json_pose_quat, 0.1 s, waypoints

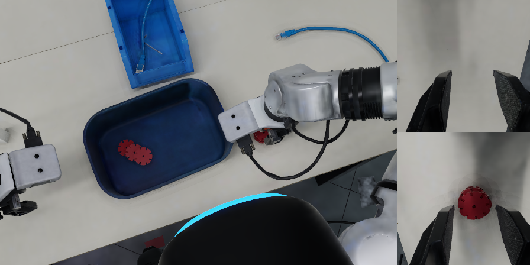R 235 -153 32, -1 6 -100, 100 1 -1, 40. L 242 241 100, -1 -13 -99, -100 -2 1, 41. Camera 75 26 693, 28 -10 -96, -32 -95 0
{"right": {"position": [0.235, -0.153, 0.032], "rotation": [0.026, -0.702, -0.712, -0.016], "gripper": 0.040}, "left": {"position": [0.242, 0.241, 0.100], "rotation": [0.050, 0.712, -0.699, 0.044], "gripper": 0.041}}

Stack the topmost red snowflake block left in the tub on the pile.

{"right": {"position": [0.233, -0.161, 0.037], "rotation": [0.028, -0.706, -0.707, -0.017]}, "left": {"position": [0.244, 0.229, 0.103], "rotation": [0.049, 0.712, -0.699, 0.043], "gripper": 0.045}}
